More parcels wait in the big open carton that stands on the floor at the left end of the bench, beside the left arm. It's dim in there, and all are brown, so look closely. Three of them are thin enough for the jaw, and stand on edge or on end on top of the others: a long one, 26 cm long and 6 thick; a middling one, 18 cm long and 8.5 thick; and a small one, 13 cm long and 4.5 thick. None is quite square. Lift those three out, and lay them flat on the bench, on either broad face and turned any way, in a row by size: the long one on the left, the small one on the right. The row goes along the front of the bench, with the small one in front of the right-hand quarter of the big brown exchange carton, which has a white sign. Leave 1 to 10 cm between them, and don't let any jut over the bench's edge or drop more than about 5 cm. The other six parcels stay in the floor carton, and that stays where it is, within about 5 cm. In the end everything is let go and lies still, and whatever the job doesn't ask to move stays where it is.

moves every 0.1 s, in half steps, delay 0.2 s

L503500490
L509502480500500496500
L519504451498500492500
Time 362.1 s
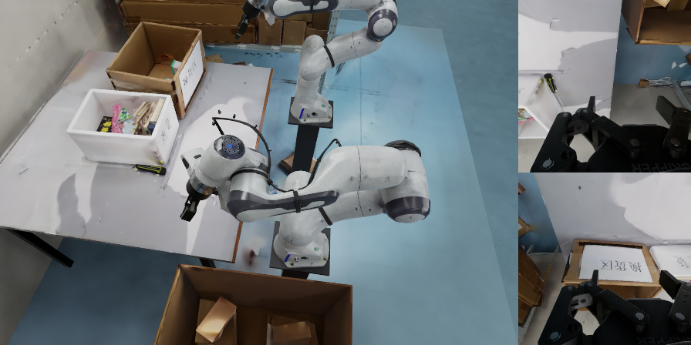C555 R475715590451587506487500401088e622674556 L444719371455589506486500401088e594673364

L532504424497502486500
L546502385495504480500
L557498359493504476500
L564496340493504474500
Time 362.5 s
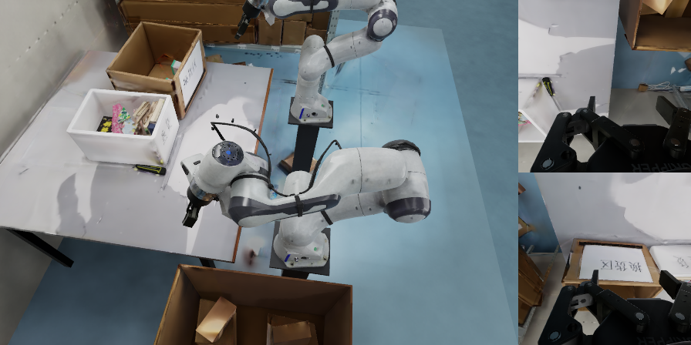C555 R475715590451587506487500401088e622674556 L447721365459591506487501401088e594673364

L566498334492504470500
L565502330492504468500
L563504328492506466500
L561504329492506464500
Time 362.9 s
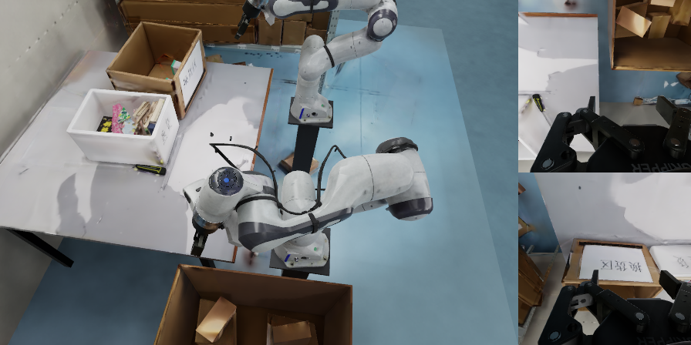C555 R475715590451587506487500401088e622674556 L457722343470595505486501401088e594672366

L561504327492506464500
L559502331492504464500
L560502335492504464500
L554500349492504466500
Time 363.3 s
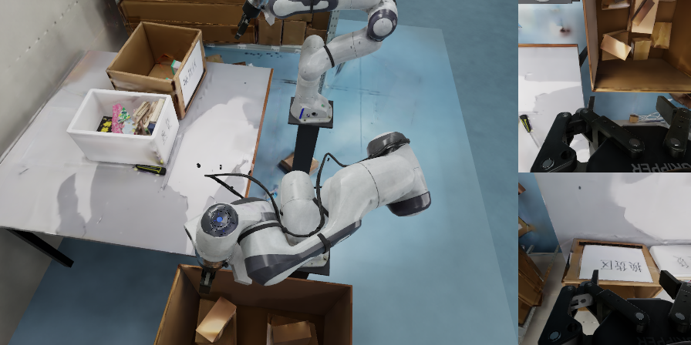C555 R475715590451587506487500401088e622674556 L467723318484599503485501401088e588667366

L551500363492504468500
L542498388495504472500
L535496406495504476500
L526492431495504482500
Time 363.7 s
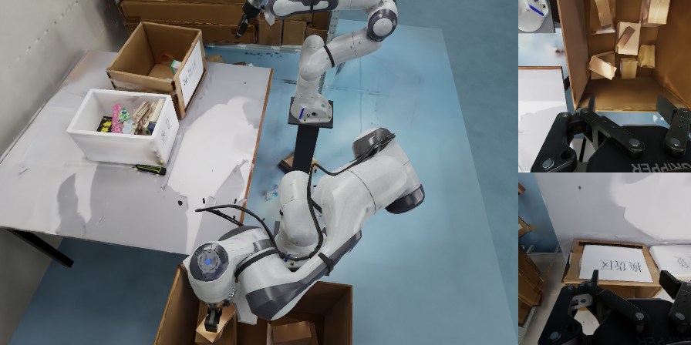C555 R475715590451587506487500401088e622674556 L475725297497600501485501401088e578660363

L519492449495504486500
L512490469497506490500
L509490482498506492500
L507490488498506494500
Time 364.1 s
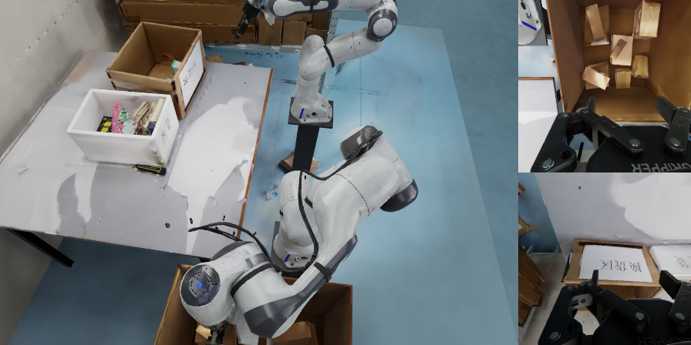C555 R475715590451587506487500401088e622674556 L479726288504600500485500401088e572656362

L507490490498504494500
L507492490498504494500
L505492490498504494500
L504492492500504496500
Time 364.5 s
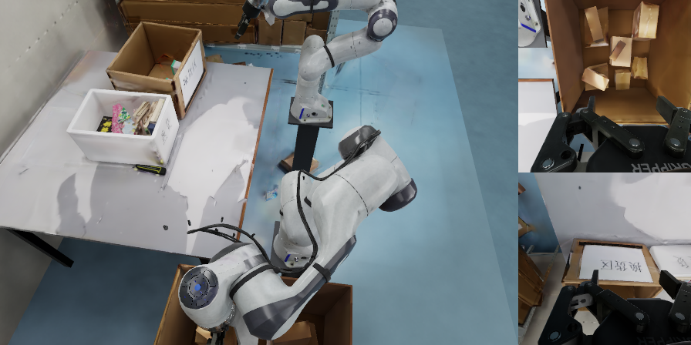C555 R475715590451587506487500401088e622674556 L479725287505600500485500401088e571655362

L500494494
L500496498
hold
hold
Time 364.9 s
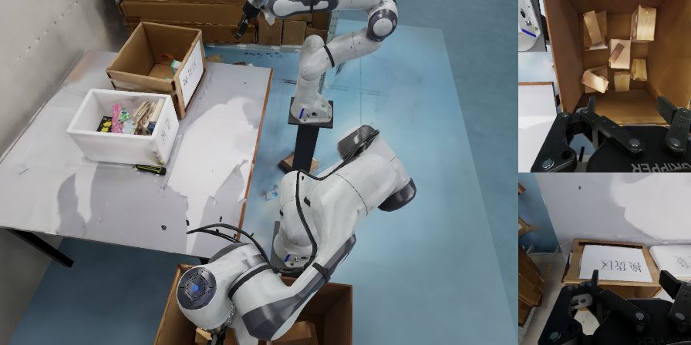C555 R475715590451587506487500401088e622674556 L480724286507600499483500401088e570655362

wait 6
L498502502500496498500
L498504502500492496500
L496514504499480490500
L494526506499468484500
L489560511499452476500
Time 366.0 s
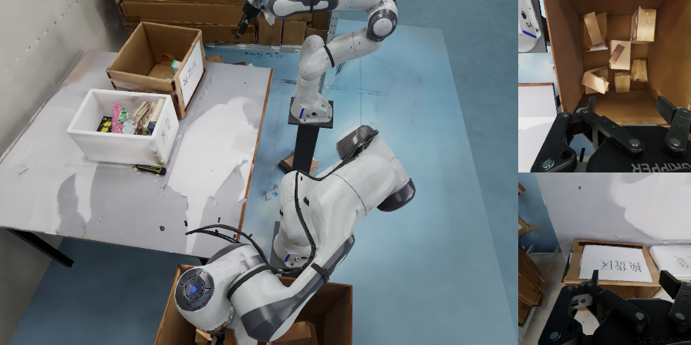C555 R475715590451587506487500401088e622674556 L480725286508600500483501401088e569654361

L481590517498442470500
L473630527498434466500
L468660534500428464500
L468680536500428468500
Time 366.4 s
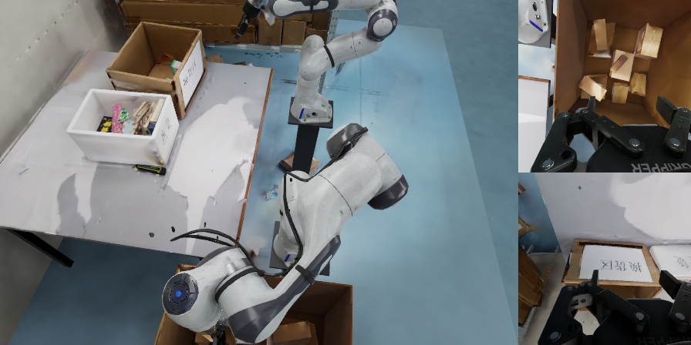C555 R475715590451587506487500401088e622674556 L480731287518598502504501400088e561651361

L472690534503428472500
L476692531505432478500
L478690531505434484500
L479688527505440490500
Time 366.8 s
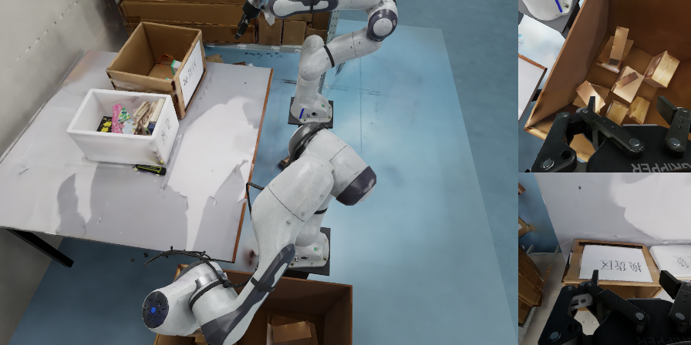C555 R475715590451587506487500401088e622674556 L475755294531594511536499407088e539647359

L479688525504444496500
L479690525502448502500
L481692525502452506500
L485692527503456512500
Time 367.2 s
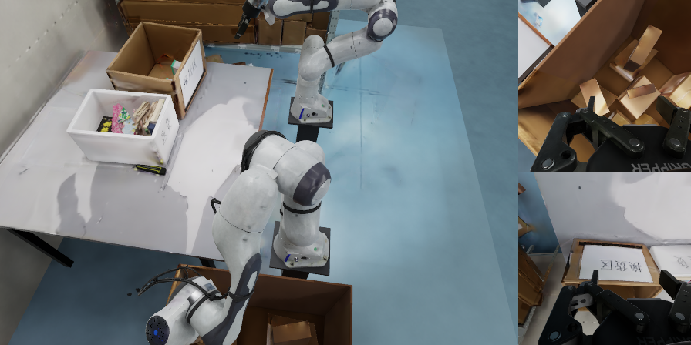C555 R475715590451587506487500401088e622674556 L471782299530592524559502420088e513650358

L487692529501460516500
L491688526501462520500
L493684526499462520500
L497678522499466518500
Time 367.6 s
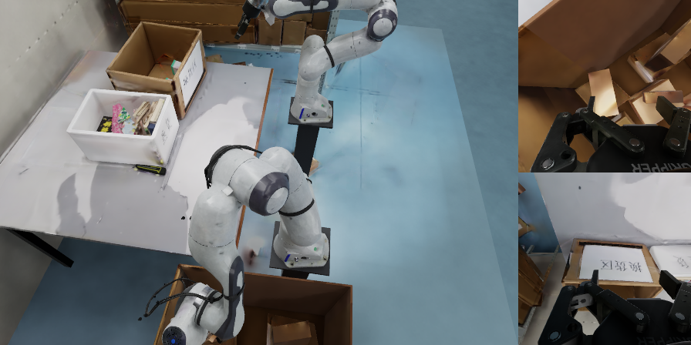C555 R475715590451587506487500401088e622674556 L465809305518593532574509433088e492659355

L497674516499468516500
L496660508499474512500
L494646500501480510500
L496622494498484506500
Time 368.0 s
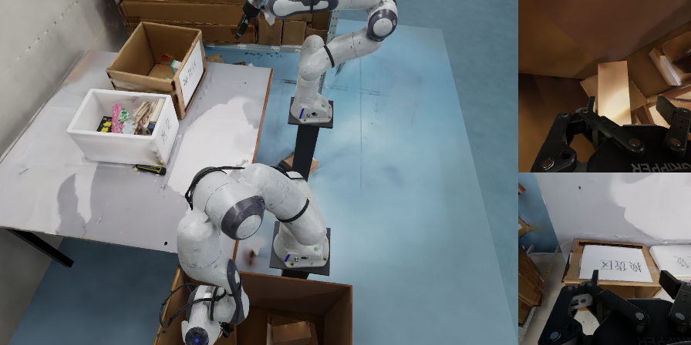C555 R475715590451587506487500401088e622674556 L462834311503594534581517445088e479673347

L496604492498486504500
L501574490496488502500
L504552492496490502500
L510530491496490502500
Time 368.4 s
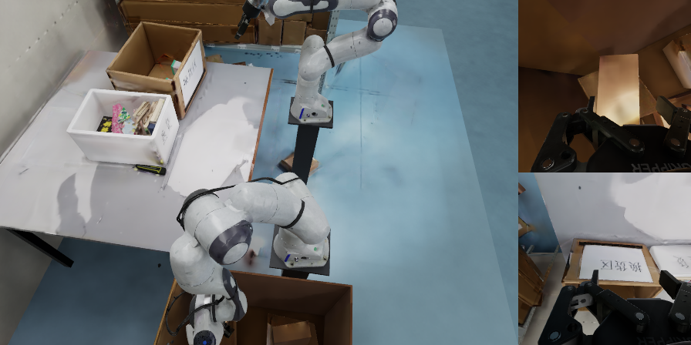C555 R475715590451587506487500401088e622674556 L460852312499593536583521449088e472686338

L514516491496490500500
L516508491496490500500
L518504491496492500500
L518504493496492500500
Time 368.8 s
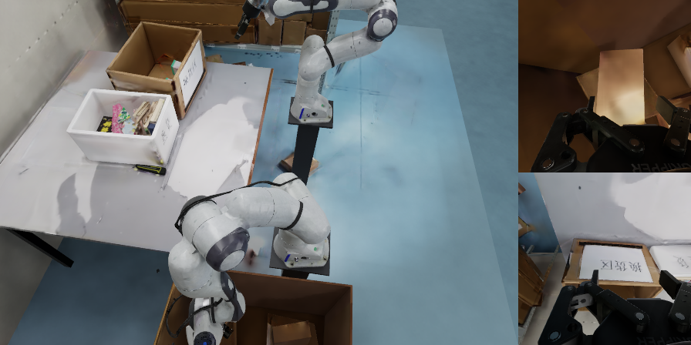C555 R475715590451587506487500401088e622674556 L458856312498593536583521449088e471690336

L520506493498492500500
L520504497498492500500
L518504501
L512500503
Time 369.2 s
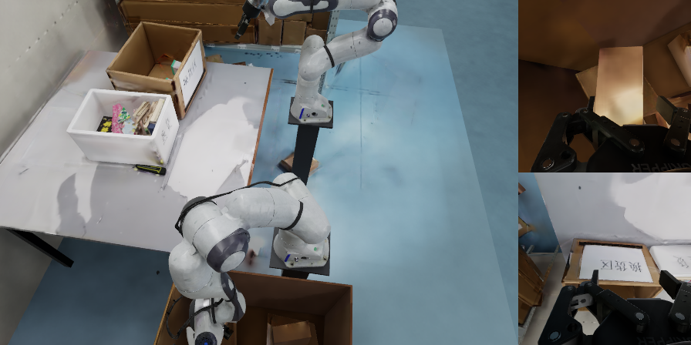C555 R475715590451587506487500401088e622674556 L458857311496594534584521451088e471690336

L504498506
L500496504
L498496502
L498496500
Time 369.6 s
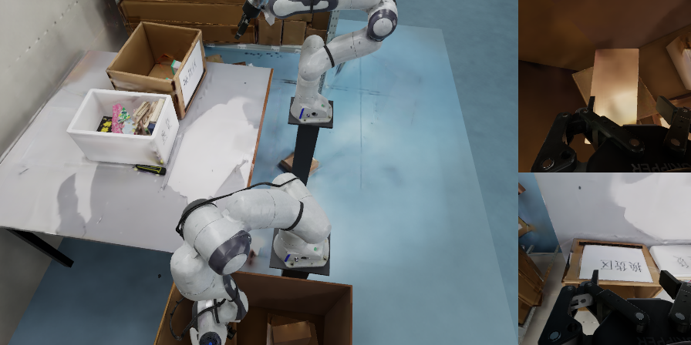C555 R475715590451587506487500401088e622674556 L461857311496594534585521452088e472691334

L498496500
L498496500
L498496500
L498496500
L498496500
L498496500
L500496500
L500496498
L500496498
L500496498
L500496498
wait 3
L502498504
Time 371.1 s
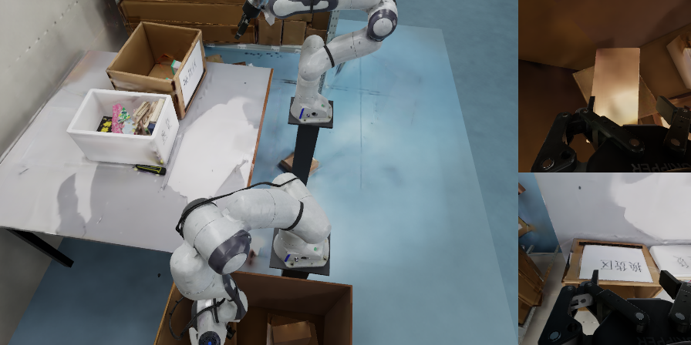C555 R475715590451587506487500401088e622674556 L460857311496594534585521452088e472690335

L502498504
hold
hold
hold
hold
